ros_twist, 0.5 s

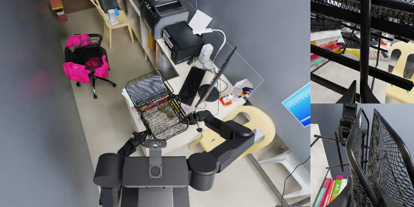R 365 -191 188, -27 96 0, -4 -1 100, 28. L 314 58 113, 70 -71 0, -70 -69 19, 9. Camera -105 2 1251, 50 0 -87, 0 -100 0

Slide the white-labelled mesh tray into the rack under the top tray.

right_twist: {linear: {x: 0.001, y: -0.023, z: -0.008}, angular: {x: -0.02, y: 0.00, z: -0.04}}
right_gripper: {position: 0.044}
left_twist: {linear: {x: -0.020, y: 0.020, z: 0.002}, angular: {x: 0.00, y: 0.00, z: -0.01}}
left_gripper: {position: 0.030}
